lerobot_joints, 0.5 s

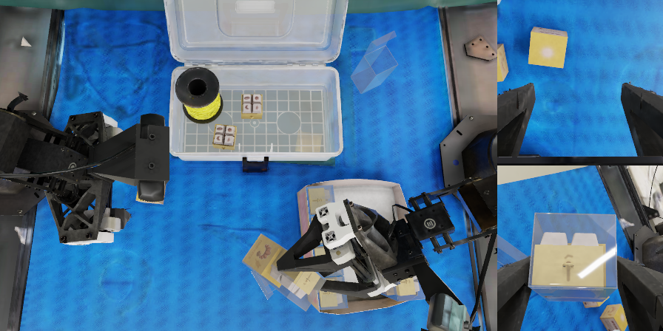R joints 24 -13 39 16 0 -69, -179 -56 242, -36 83 -43, 41 55 73, 51. L joints -14 -19 28 -2 71 -19, -77 184 204, -7 -16 -99, -99 -8 8, 56. Camera -138 10 678, 20 0 -98, 1 -100 0
{"right_j1.pos": 24.2, "right_j2.pos": -13.1, "right_j3.pos": 38.8, "right_j4.pos": 15.5, "right_j5.pos": -0.4, "right_j6.pos": -68.6, "right_grip.pos": 81, "left_j1.pos": -14.0, "left_j2.pos": -18.7, "left_j3.pos": 28.3, "left_j4.pos": -2.0, "left_j5.pos": 70.8, "left_j6.pos": -19.0, "left_grip.pos": 89}

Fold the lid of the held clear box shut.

{"right_j1.pos": 13.7, "right_j2.pos": -27.1, "right_j3.pos": 39.4, "right_j4.pos": 19.6, "right_j5.pos": 43.7, "right_j6.pos": -120.6, "right_grip.pos": 64, "left_j1.pos": 4.9, "left_j2.pos": -28.1, "left_j3.pos": 57.6, "left_j4.pos": 0.6, "left_j5.pos": 41.2, "left_j6.pos": -4.9, "left_grip.pos": 89}
